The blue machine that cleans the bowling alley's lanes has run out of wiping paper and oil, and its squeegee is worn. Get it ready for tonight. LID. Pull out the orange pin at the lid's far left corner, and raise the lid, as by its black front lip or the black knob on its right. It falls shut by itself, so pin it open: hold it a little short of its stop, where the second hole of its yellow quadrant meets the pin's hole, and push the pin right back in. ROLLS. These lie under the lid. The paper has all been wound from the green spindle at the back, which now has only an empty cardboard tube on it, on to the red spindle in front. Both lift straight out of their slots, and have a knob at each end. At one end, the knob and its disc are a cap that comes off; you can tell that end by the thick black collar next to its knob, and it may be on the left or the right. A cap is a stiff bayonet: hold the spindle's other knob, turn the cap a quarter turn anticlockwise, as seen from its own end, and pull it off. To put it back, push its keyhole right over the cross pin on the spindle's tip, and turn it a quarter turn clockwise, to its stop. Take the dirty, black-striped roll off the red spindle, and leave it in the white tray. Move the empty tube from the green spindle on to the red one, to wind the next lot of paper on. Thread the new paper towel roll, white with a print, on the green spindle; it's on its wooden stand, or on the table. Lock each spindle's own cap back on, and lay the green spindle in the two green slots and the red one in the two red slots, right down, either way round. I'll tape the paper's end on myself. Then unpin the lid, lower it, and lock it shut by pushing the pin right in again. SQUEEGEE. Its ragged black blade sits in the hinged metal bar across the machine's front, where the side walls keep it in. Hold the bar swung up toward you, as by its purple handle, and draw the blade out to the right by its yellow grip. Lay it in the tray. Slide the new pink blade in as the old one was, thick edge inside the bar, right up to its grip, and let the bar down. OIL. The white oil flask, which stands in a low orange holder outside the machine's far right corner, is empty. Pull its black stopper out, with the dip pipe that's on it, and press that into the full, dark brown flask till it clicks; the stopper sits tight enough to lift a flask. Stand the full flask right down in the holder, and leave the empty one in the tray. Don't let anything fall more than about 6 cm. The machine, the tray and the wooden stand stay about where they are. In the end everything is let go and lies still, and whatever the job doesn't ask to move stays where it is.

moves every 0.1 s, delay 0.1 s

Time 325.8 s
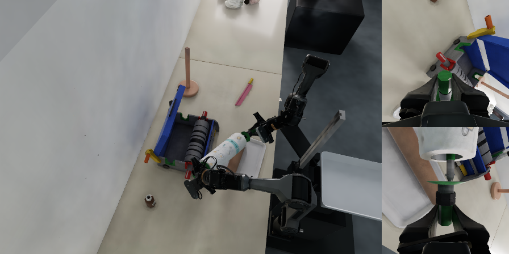C558 R575784424444580521451447569023 L506763359472586543449449569023

R490489482494496504490 L508503505500502497490
R490489482494496504490 L508503504500502497490
R491489482494496504490 L508503504500502497490
R491489482494495504490 L508503505500502497490
R491489482494495504490 L508503505500502497490
R491489483494496504490 L508503505500503497490
R491489483494496504490 L508503505500503498490
R491489483494496504490 L508503505500503498490
R500500500500500500490 L500500500500500500490
hold
R499499498
R498498497
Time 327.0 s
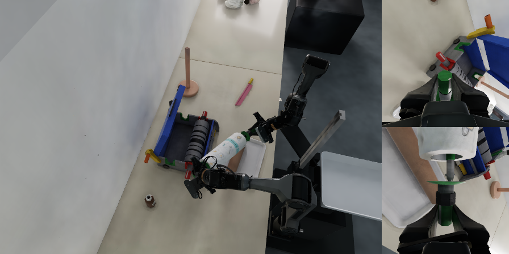C558 R575785425445580522451447570023 L506763359472586543449449569023

R498498497
R498498496
R500497495498498502490 L501501500
R501497494496497502490 L502502500500501499490
R502496495496496503490 L503502501
R503495496495496503490 L503502501
R503494496495496503490 L503502501500501499490
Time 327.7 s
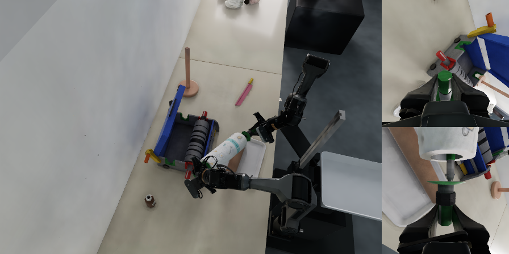C558 R576785425444580520450448569023 L507763360474586544449449569023

R502494495494497504490 L503502501
R502494495494497504490 L503503500
R502494495494497504490 L502503500500501499490
R501494494495497503490 L502503500
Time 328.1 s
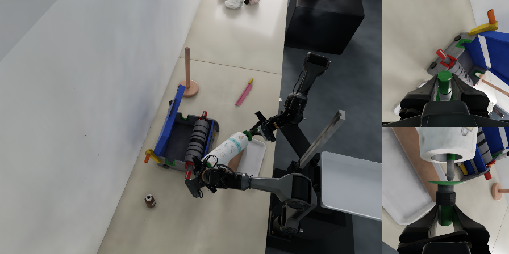C558 R577784425442580517450449570023 L508763360475586544449450570023

R499494494496497502490 L501502499
R498495494497498502490 L500502499
R498495494497498502490 L499502499
R498495494497498502490 L499502499
R498495494497498502490 L499501499
R498495494497498502490 L500502499
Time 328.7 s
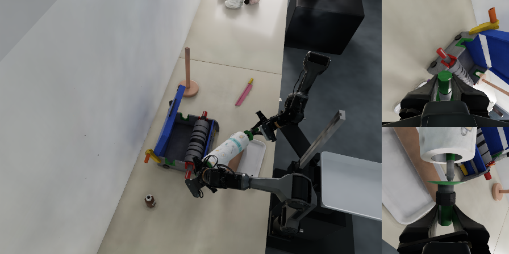C558 R578784425441579516450449570023 L509763361476586544449450570023

R498496495497498502490 L499502498
R498497495 L500502499
R498498496 L500501499
R499498497
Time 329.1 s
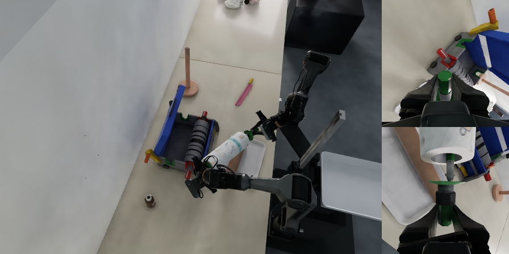C558 R578783425440579514450450571023 L508763360475586544449450570023

R499498497
R499499498
R499499498
R499499498
hold
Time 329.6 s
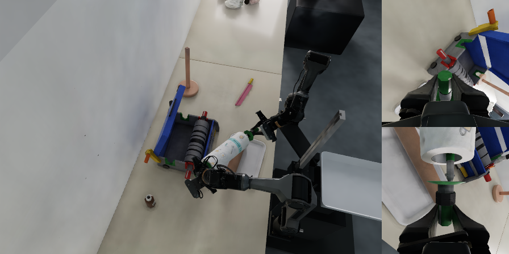C558 R578783424440579513450450571023 L508763360475586544449449570023

hold
L501501501
L501501501
R504500504501500500490
R507502508 L502501501
R507502508 L502501501
R508504512
R509505513502502499490
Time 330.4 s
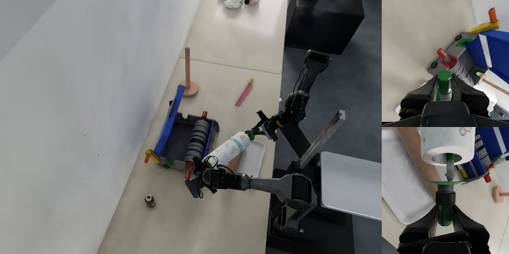C558 R579783424439578511449451570023 L509764360476586544449450570023

R510506515502503499490
R508507514503503498490 L498499498
R508508516504503498490 L497499498
R509508518504504498490 L497499498
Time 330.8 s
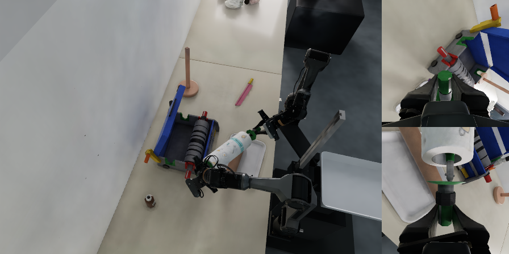C558 R580782424438578509449452571023 L509764361477587544449450570023

R511509520504504498490 L497499498
R512510521505504498490 L496498498
R510511521505505498490 L495498497
R508511520506505497490 L494498497
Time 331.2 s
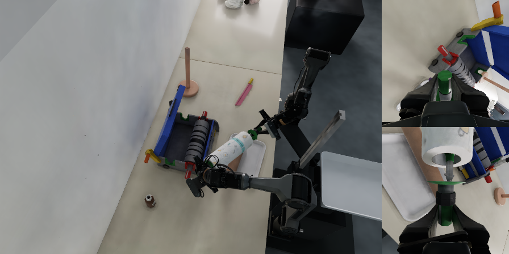C558 R581782424437578506448452571023 L510764361478587545449451571023

R507511520506505497490 L495498497
R507511521506505497490 L495498497
R507511521506506497490 L495498498
R507511520506506497490 L496498499
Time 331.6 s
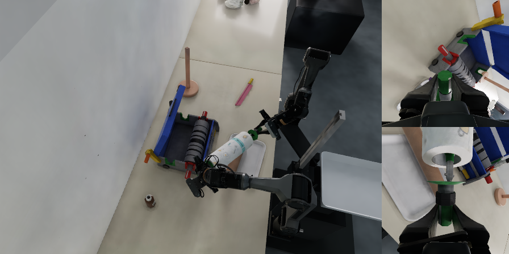C558 R582782424437577505448453571023 L510764361479587545450451571023

R506509518506505497490 L496498499
R505507515505504497490 L497498499
R503505510504503498490 L498499499
R502503506502502498490 L498499499
